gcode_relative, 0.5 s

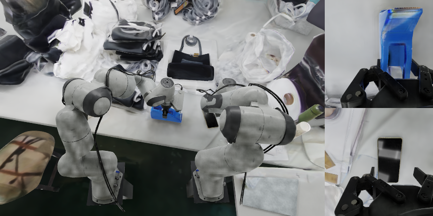R 367 -370 100, -1 0 -100, -15 99 0, 87. L 390 -59 71, -1 0 -100, -98 18 1, 66. Camera -186 -25 1231, 47 -1 -88, -2 -100 0

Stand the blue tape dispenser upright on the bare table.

T2 G91 G1 X0.2 Y-0.1 Z-0.8 A0.0 B0.0 C0.0 S25.6
